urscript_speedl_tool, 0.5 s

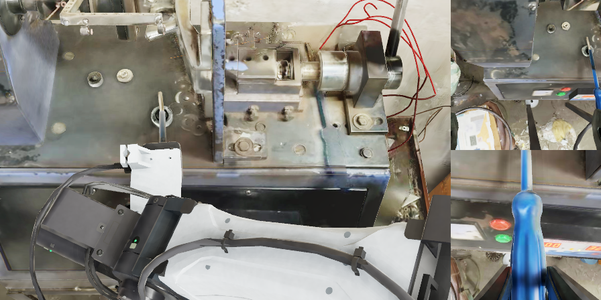R -64 634 213, -3 84 54, 100 -2 9, 24. L -261 389 272, -1 89 46, 100 0 2, 98. Camera 1019, 2 90 43, 100 -2 0

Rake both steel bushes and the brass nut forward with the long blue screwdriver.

speedl(in_tool([-0.045, 0.009, -0.021, 0.00, -0.01, 0.00]), a=5) # right
rq_move(255) # right
speedl(in_tool([0.000, 0.000, 0.000, 0.00, 0.00, 0.00]), a=5) # left
rq_move(0) # left
